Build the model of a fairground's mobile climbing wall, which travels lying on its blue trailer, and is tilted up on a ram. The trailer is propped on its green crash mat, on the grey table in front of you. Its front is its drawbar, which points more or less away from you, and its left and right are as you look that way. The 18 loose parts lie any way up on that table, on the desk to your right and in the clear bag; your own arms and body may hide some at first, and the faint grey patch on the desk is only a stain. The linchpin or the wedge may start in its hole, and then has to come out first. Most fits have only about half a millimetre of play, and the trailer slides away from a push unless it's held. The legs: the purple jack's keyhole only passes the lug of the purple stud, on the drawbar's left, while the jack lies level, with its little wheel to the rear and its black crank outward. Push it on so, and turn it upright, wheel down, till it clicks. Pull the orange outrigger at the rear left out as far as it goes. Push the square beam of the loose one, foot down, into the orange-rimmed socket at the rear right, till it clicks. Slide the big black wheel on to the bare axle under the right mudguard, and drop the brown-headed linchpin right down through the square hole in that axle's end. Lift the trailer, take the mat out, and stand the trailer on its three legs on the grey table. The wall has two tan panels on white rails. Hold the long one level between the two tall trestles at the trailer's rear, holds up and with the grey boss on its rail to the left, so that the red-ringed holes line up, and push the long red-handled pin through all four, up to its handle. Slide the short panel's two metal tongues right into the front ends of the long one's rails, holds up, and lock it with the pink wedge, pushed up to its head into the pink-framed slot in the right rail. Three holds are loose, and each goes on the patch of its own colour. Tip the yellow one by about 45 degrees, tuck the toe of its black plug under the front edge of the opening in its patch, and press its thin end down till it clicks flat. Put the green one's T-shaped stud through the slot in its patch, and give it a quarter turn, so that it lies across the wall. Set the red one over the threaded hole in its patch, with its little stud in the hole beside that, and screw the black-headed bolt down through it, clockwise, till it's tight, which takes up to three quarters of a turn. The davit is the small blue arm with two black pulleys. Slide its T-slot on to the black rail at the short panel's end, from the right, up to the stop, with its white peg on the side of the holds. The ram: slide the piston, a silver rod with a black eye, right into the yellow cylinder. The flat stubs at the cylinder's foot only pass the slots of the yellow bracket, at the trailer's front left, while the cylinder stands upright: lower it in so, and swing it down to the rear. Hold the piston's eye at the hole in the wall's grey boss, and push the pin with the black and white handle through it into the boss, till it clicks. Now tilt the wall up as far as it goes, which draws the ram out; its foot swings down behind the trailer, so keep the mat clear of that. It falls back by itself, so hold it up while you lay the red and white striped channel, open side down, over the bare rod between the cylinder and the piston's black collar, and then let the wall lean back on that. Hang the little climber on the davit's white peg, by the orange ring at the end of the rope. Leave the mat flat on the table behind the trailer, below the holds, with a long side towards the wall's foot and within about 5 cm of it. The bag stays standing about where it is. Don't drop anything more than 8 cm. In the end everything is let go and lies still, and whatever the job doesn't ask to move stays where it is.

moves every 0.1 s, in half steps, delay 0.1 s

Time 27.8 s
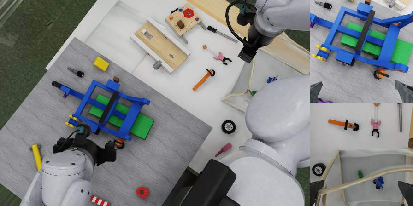C577 R570739345499600501555500583078e612617313 L465729277503591542600500493079e438665177

R468522565514474515488
R459528584519466518488
R449544574516456522483
R446556557514448522489
R447570528507444517484
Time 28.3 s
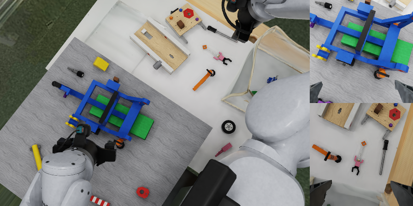C577 R558747365477596513522492597057e609626321 L465729277503591542600500493079e438665177

R453578510504442515489
R460588483498440513486
R470594466494438508491
R484600447491438506492
R496604438488440503500
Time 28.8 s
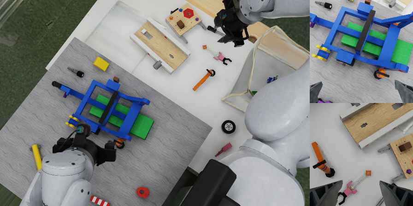C577 R550765363464593499472491596038e603641331 L465729277503591542600500493079e438665177

R509600433486444499500
R510590435487450498500
R509570447490462497500
R505552459493472500500
R501528478494486501500
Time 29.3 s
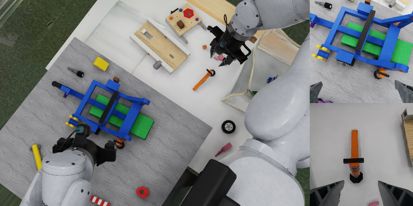C577 R553785350470592475434499575036e595657336 L465729277503591542600500493079e438665177

R498512489
R498502496
R498502496
R498502496
R498502496
R498502496
R498502496
hold
